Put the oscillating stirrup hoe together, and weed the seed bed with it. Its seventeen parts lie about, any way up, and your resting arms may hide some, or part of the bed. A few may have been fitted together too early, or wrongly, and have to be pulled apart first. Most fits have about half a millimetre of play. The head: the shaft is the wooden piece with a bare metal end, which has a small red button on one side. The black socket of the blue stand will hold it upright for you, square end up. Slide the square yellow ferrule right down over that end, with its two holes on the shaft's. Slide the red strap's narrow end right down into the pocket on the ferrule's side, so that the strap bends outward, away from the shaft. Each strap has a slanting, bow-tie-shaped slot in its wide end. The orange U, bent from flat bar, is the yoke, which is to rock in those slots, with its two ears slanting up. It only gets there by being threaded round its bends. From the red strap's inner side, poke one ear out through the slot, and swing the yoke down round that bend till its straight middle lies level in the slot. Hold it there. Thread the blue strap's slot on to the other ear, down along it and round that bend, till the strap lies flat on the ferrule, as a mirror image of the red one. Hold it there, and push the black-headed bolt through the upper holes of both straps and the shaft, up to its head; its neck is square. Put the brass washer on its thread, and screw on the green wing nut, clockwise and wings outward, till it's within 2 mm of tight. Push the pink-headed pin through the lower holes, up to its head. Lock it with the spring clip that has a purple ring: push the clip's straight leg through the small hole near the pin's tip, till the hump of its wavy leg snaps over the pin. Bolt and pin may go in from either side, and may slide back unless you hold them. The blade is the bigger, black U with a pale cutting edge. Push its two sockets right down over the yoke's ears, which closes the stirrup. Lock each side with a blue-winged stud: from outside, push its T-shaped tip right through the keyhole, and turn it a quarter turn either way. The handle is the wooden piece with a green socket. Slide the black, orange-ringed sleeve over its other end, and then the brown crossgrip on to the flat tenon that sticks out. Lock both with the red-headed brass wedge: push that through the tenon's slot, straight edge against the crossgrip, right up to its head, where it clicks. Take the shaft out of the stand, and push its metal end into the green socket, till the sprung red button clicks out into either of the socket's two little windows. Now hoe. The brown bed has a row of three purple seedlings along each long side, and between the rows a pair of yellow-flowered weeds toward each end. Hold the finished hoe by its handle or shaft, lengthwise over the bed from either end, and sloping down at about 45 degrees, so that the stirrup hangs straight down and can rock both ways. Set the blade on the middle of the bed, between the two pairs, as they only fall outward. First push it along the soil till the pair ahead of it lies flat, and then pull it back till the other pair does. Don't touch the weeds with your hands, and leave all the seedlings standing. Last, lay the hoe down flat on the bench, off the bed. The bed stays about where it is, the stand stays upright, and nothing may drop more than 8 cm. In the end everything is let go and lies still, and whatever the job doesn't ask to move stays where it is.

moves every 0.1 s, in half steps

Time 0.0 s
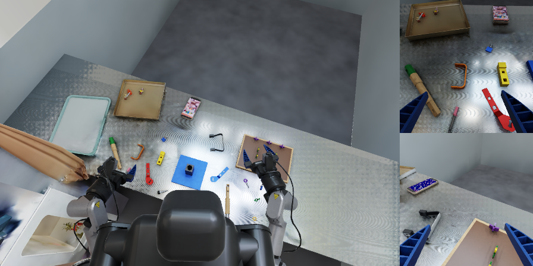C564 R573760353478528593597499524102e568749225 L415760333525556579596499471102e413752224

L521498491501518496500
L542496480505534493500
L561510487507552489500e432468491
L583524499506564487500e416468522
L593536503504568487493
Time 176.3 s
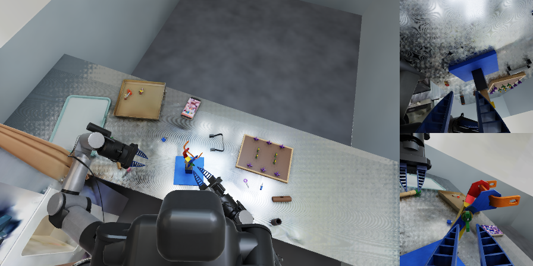C564 R500751324437496578571457555023e573740208 L437767337564577493540475588031e382718279

L459520496543548522500
L459522496541550522500
L461522497540552523500
L459524496536554523500
L459524496534556524505e484476490
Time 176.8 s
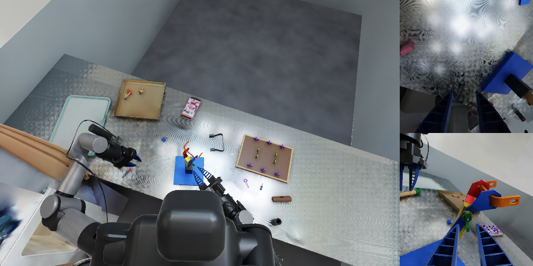C564 R500751324437496578571457555023e573740208 L427773336544590498581461544032e379715276

L459524498531556522505e482478486
L459526496530556524500
L459526496528556524500
L461528493524560525500
L461528495522560525500
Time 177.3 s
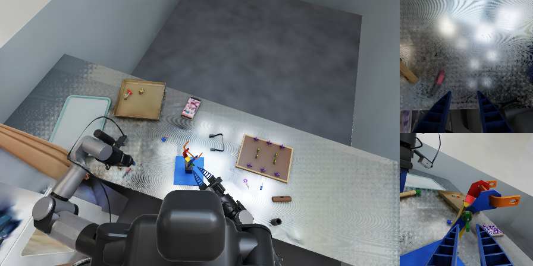C564 R500751324437496578571457555023e573740208 L416779336524597505596477484036e376711273

L463532495520560526500
L461534495518560528500
L471536496513548520500
L479538497508536515500
L488524498503518510500
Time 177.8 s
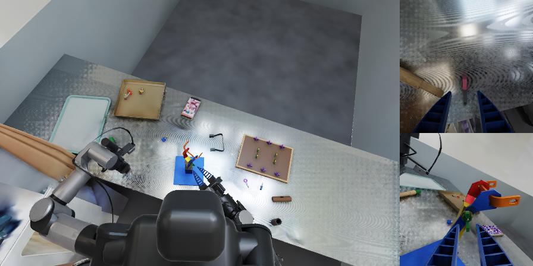C564 R500751324437496578571457555023e573740208 L408787336508599511582499443036e374710271

L497508496
hold
hold
hold
hold
L502518502500500500486
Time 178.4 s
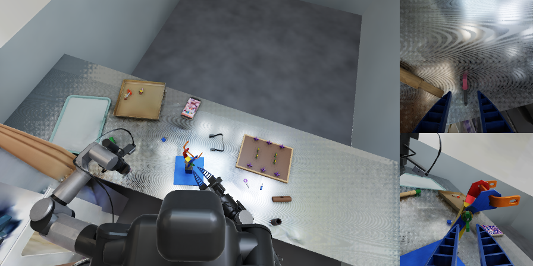C564 R500751324437496578571457555023e573740208 L408788336508599511582500442033e375711271

L503532504500500500486
L505534503498500498493
L502526502
L501514504
L501512504
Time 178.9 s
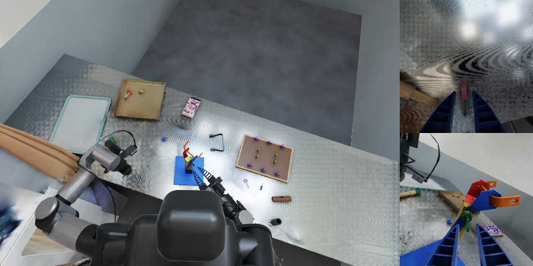C564 R500751324437496578571457555023e573740208 L409794336508599510582499442023e376714271

L503512504
L502512502
L501510504
L500510502
L502510502
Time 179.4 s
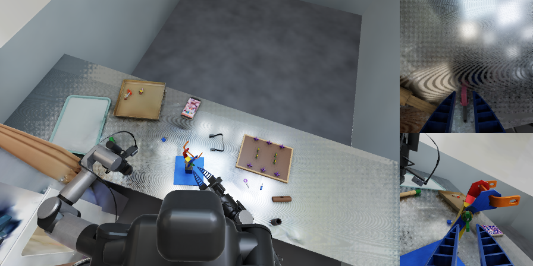C564 R500751324437496578571457555023e573740208 L409797336508599510582499442023e377716272

L502510502
L500506502
hold
hold
hold
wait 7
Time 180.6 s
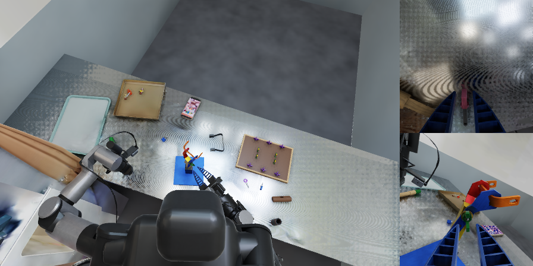C564 R500751324437496578571457555023e573740208 L409798337508599510582499442023e377716272

L500500500502500500478
L500500500502500500478
L500500498500500502491
L498500498498500502495
L500500498498500500495
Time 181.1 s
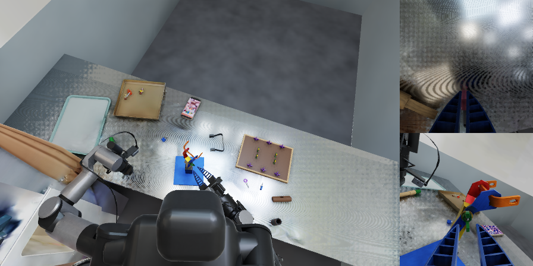C564 R500751324437496578571457555023e573740208 L409798337508599511581500442006e377716272

L500500500500500500495
hold
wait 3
L500488498
L500476498498500498495
L498454500
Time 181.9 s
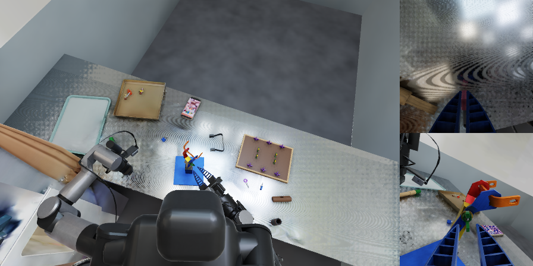C564 R500751324437496578571457555023e573740208 L409795336508599509581498442006e377715272

L499436504
L499458504
L498486502
hold
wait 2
R515502490512492486500
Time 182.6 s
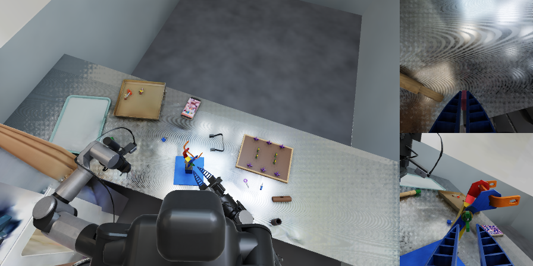C564 R500750323436495577570455555023e573740208 L409788337509599510581499442006e376712272

R528506482525484474500
R542516486537480461500
R545520492546476453500
R544518498548474455500
R540516500550474455500
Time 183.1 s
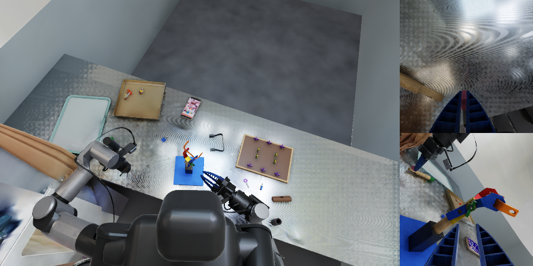C564 R508754319419496558534415541023e577740213 L409788337508599510581499442006e376712272

R539514503552474456500e519514550
R539514503553472458500e518514554
R539514505555474460500
R537514503557472462500
R535514503556470464500
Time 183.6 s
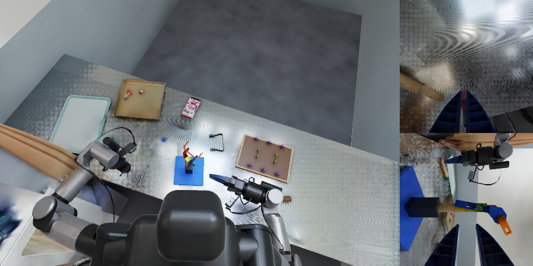C564 R517758318406505534493400494023e582742227 L409788337508599510581499442006e376712272

R535514505556470464500
R535514505558470466506
R535514503558470466506
R535514505556468468507
R535514503556466470500
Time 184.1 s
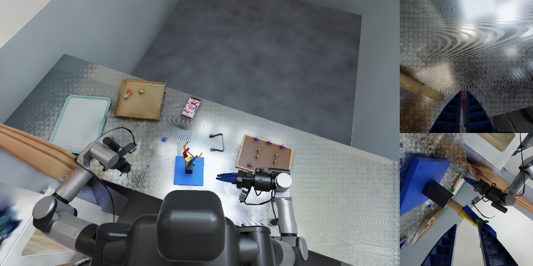C564 R526762317403522512475425439030e589740243 L409788337508599510581499442006e376712272

R533514505556464470505
R533514505557464472500
R533512505555462474505
R533514504555460472500
R533514504555458472506
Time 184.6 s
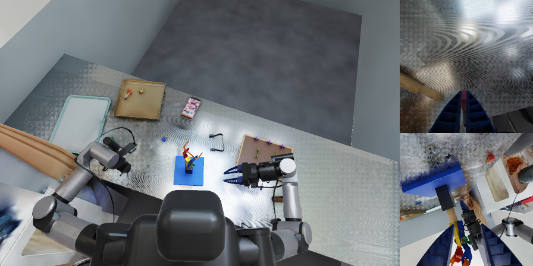C564 R534766318411545496490473404037e593734256 L409788337508599510581499442006e376712272

R533516504553458474500
R535516503551456475505e527458533
R535516503551454475500e530452526
R536518501549452473505
R535520501547450473500
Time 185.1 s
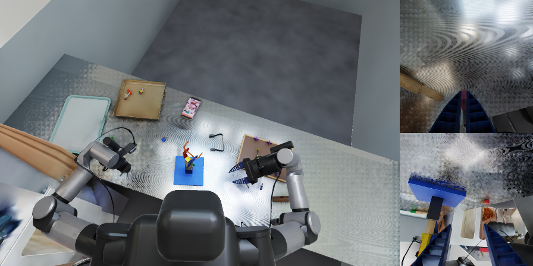C564 R544771318428568489532518407045e598725263 L409788337508599510581499442006e376712272

R533518504545448476506
R533516504543446474500e522456515
R535518503541446472500e526450513
R540520500541444472500
R536522501537442473500
